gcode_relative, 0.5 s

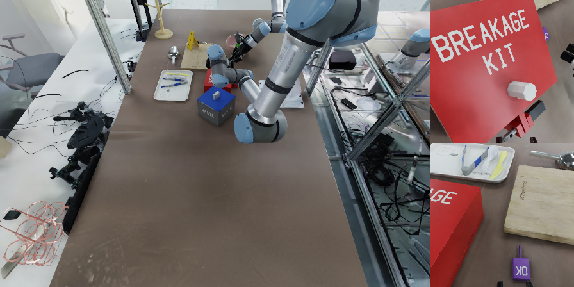R 316 -267 62, 68 9 -72, 16 -99 2, 28. L 323 -16 132, -29 -49 -82, -42 -71 57, 29. Camera 377 1125 1005, 2 -58 -81, -100 -3 0

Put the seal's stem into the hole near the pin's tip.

T1 G91 G1 X-0.4 Y0.3 Z0.5 A0.0 B0.1 C0.2 S27.7
T2 G91 G1 X0.0 Y0.0 Z0.0 A0.0 B0.0 C0.0 S29.9
